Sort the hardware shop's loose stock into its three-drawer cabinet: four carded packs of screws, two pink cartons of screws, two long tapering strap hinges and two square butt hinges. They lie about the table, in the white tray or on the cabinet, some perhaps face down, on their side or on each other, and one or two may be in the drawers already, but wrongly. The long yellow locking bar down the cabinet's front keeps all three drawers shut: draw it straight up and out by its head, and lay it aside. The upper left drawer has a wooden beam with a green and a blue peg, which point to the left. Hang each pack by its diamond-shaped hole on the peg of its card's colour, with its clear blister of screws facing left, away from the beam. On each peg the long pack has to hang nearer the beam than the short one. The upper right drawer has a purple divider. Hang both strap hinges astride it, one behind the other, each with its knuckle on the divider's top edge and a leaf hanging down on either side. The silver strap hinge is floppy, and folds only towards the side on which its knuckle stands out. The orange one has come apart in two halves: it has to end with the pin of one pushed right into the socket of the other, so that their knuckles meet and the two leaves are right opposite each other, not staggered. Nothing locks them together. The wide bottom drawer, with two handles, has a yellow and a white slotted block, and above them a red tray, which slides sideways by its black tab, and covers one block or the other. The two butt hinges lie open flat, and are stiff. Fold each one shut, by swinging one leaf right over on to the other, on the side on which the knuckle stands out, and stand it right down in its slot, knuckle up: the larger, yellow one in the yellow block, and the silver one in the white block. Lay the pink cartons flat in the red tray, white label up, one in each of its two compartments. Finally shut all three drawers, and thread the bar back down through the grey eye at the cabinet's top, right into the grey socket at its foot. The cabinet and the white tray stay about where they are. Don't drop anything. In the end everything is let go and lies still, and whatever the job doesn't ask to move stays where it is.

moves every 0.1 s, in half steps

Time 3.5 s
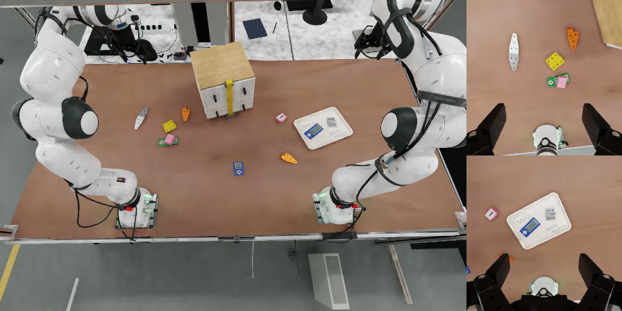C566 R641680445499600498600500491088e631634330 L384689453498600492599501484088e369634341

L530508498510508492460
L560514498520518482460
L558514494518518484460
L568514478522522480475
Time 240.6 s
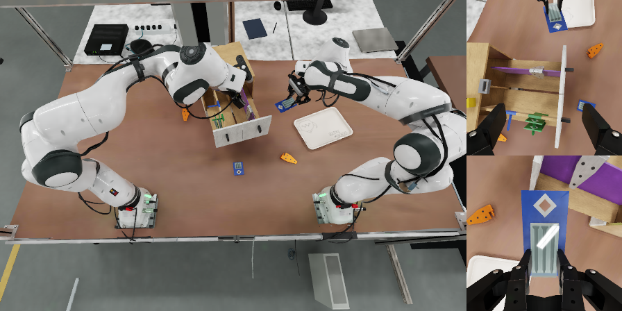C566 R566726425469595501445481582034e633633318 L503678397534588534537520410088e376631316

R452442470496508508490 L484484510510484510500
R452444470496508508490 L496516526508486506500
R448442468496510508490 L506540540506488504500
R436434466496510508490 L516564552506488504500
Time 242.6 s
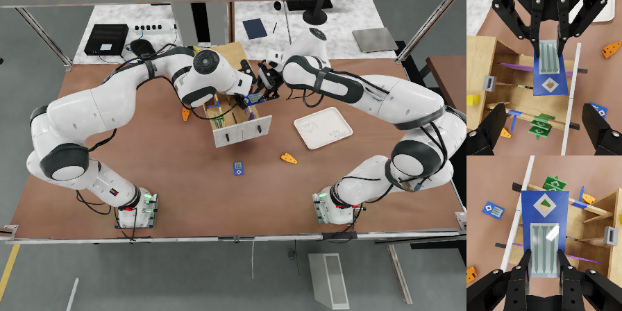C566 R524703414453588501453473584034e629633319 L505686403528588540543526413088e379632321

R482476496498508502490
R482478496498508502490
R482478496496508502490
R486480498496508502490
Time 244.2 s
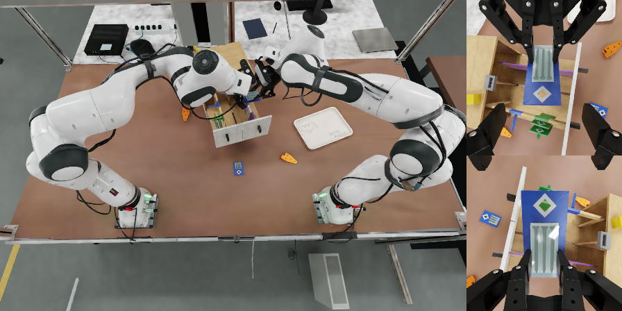C566 R520699414451587502457474587034e628633319 L504686403528587540543526413088e379632320

R506502496
R506500494
R506500496
R504498496
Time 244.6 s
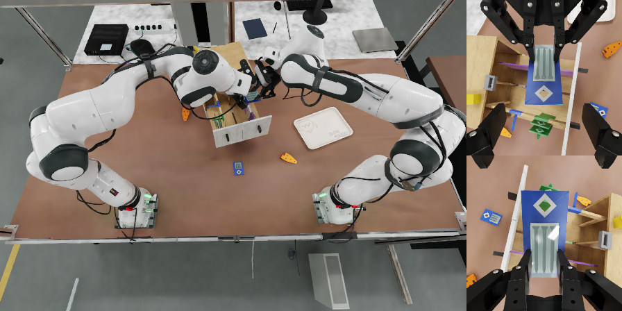C566 R520700414451587502457474586034e628633319 L504686403528587540543526413088e379632320

R504498498
hold
hold
hold
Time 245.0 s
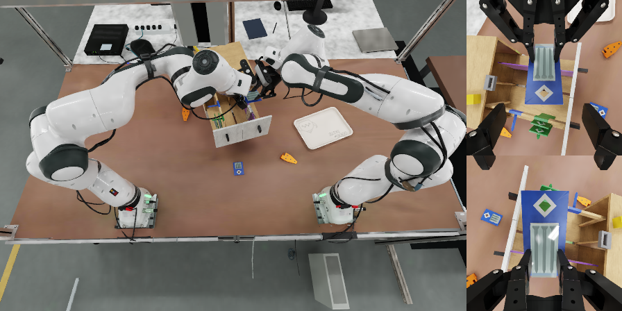C566 R520699414451587502457474586034e628633319 L504686403528587540543526413088e379632320

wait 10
L504508504
L506518508
L510526510
L514532514
L518534518
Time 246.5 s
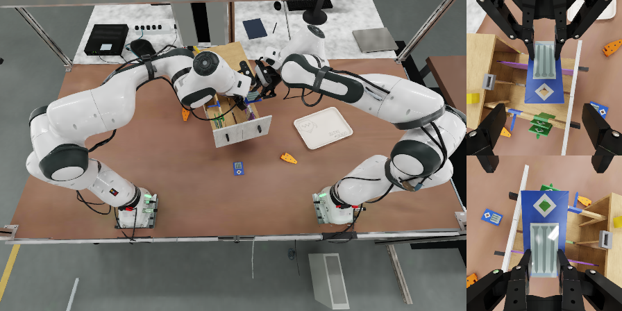C566 R521699413451587502457474586034e628633319 L504688403527588539543526413088e379632320

L522536522
L522530520
L522528522
L522526522
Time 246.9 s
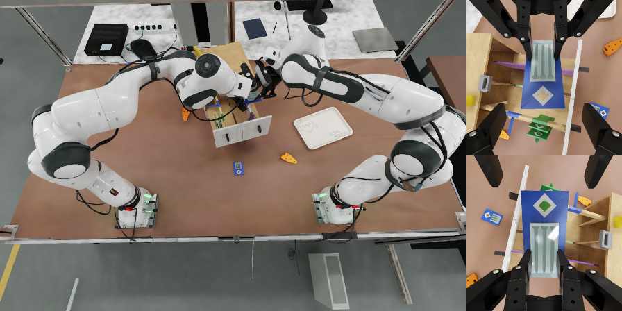C566 R521699413451587502457474586034e628633319 L505691404527588539542525413088e380632322

L520524522
L520524522502500496500
L520526522
L520526520
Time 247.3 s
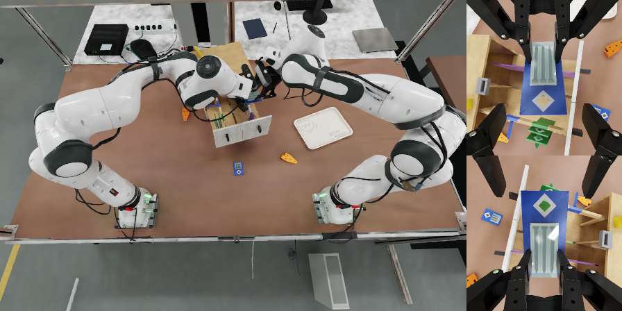C566 R521699413451587502457474586034e628633319 L506694405528588539542525413088e381632323

L518522518
L516516516
L516512516
L514510514
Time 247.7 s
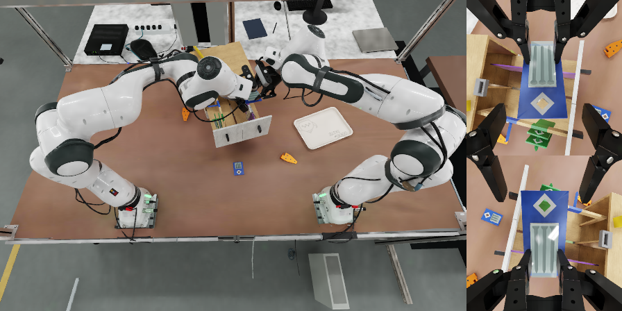C566 R521699414451587502457474586034e628633319 L506695406529588538542525412088e381632324

L514508514
L514508514
L512508512
L510506508
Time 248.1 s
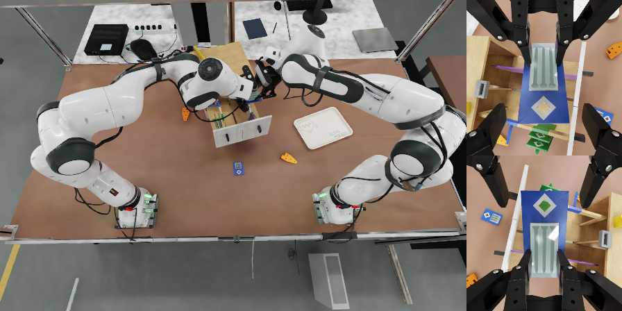C566 R521699414451587502457474586034e628633319 L507696407529587539542525413088e382633325

L508502506
L506496502498498500473
L504492502500498500473
L502492500500500500475
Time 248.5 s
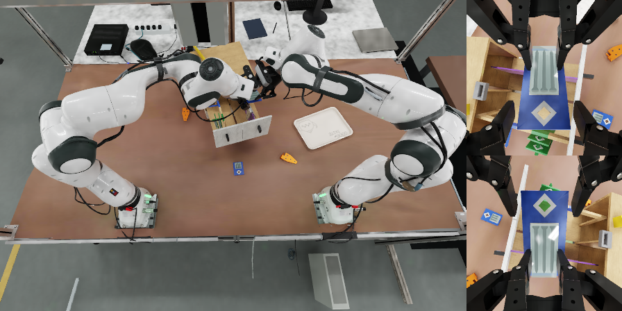C566 R521699414451587502457474586034e628633319 L508696408529587540543525413066e383633325

L498496498500500502490
hold
L496502498
L496502498
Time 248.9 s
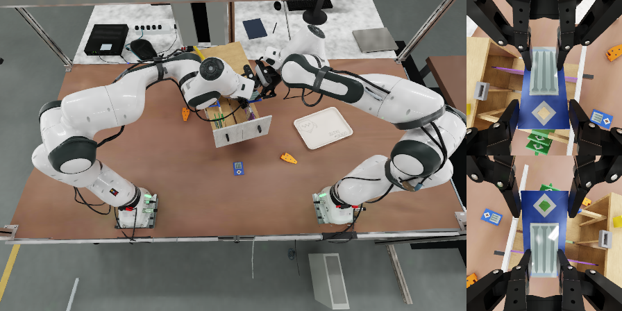C566 R521699414451587502457474586034e628633319 L508696407529587540543525413061e383633325

hold
hold
hold
hold
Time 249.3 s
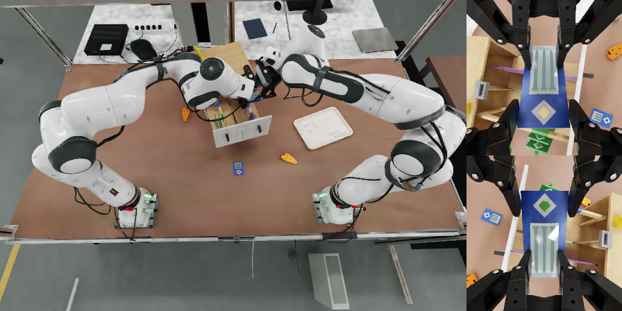C566 R521699414451587502457474586034e628633319 L508696407529587539543525413061e383633325

L500500500500500500460
L500500500500500500460
L500500500500500500460
L500500500500500500460
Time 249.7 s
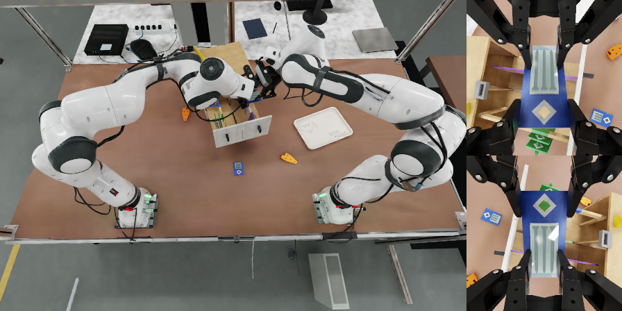C566 R521699414451587502457474586034e628633319 L508696407528587539543525413057e383633325

L500500500500500500460
L500500500500500500460
hold
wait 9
R498500498500500500520
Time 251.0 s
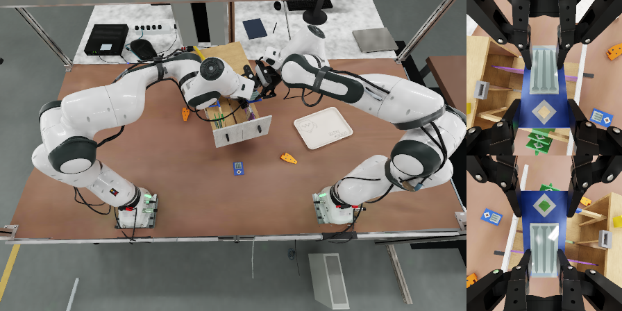C566 R521699414451587502457474586034e628633319 L508696407528587539543525413057e383633325

R498500498500500500520
R498500498500500500520
R500500498500500500516
hold
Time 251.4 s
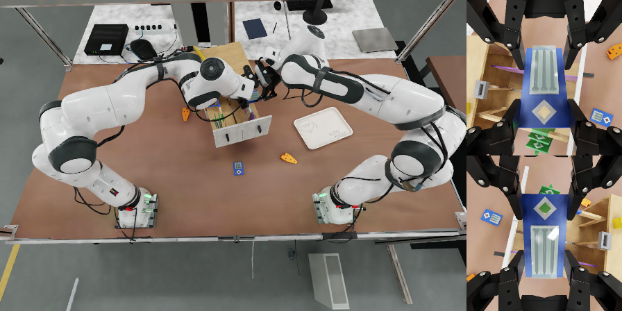C566 R520699413451587502456473586054e628633319 L508697407528588539543525413057e383633326

R504504502
R504504502
R502504502
R502502502
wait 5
R514474500
R528448498
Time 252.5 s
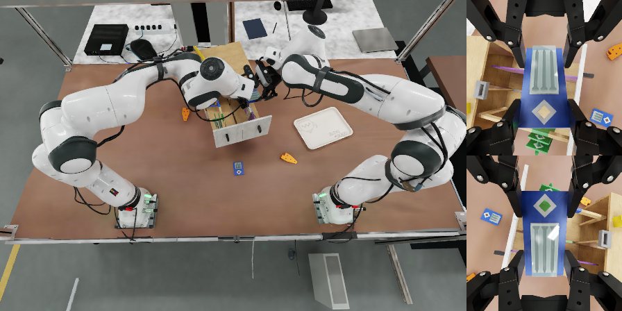C566 R521699414451587503457473586054e629633318 L508696407528587539543525413057e383633326

R536432498
R548418492498504496524
R554416492496508494524
R546446490492520488523 L494500502492488494490
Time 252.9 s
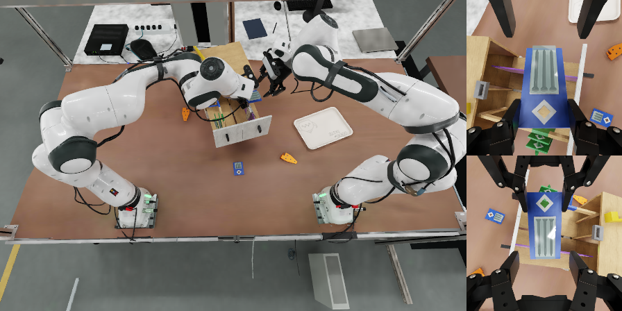C566 R528689413451587503460474588073e632633315 L508696407528587539543525413057e383633326

R538478490490530484510 L490500502484474490490
R528514488488538478500 L484500504478462486490
R522536484486542476500 L480500504472456484490
R526558478486542476500 L476502502468454482490
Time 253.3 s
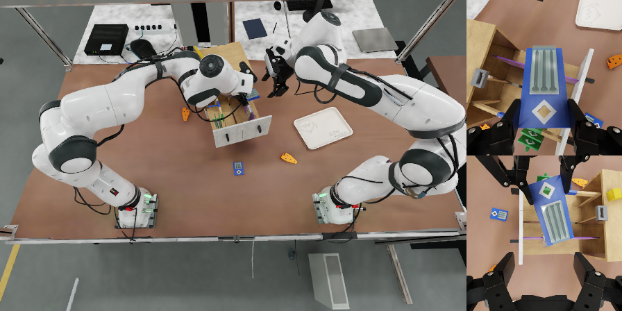C566 R532689411460591506475482595078e633634312 L506696409527588538559516421057e383633326

R534572474488540478500 L472502502468454482490
R542582470490536480500 L464502502468456482490
R548586468492534482500 L458502502470458482490
R542570474496528486500 L462500498474466486490
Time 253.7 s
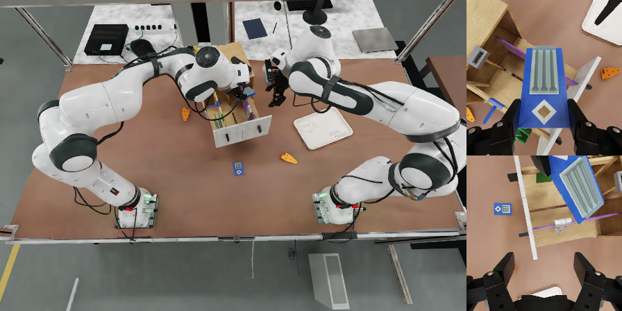C566 R536701407470595506491491599078e632634310 L502697411527591533575502434057e382633326

R542568472498526488500 L454496496476466486490
R542570472498524488500 L448494492476466486490
R540568472498522488500 L446494492478468488490
R542574472498522488500 L440496492478468488490
